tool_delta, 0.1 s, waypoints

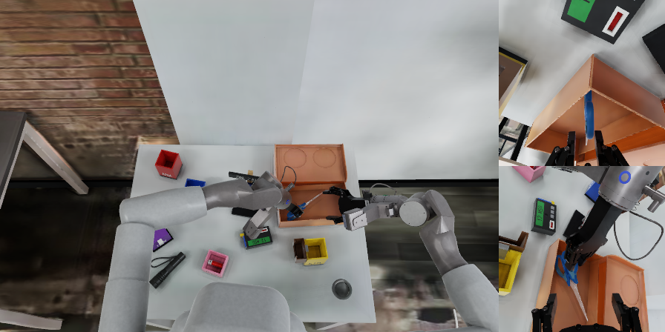R 239 1044 394, -72 64 27, -16 -52 84, 70. L 154 1126 415, 41 90 16, -60 14 79, 24. Camera 1214, 0 89 45, 100 0 0

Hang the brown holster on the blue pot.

R500500500500500500501 L493488471499500500501
